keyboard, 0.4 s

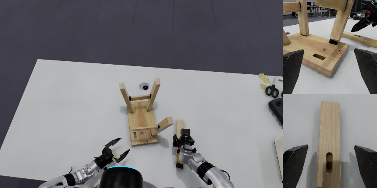R 197 991 324, 7 72 69, 100 1 -10, 57. L -80 950 269, 78 0 62, 62 -4 -78, 63. Camera 1043, 0 87 49, 100 0 0

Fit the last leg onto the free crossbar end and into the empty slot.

R> a1 f17 w16
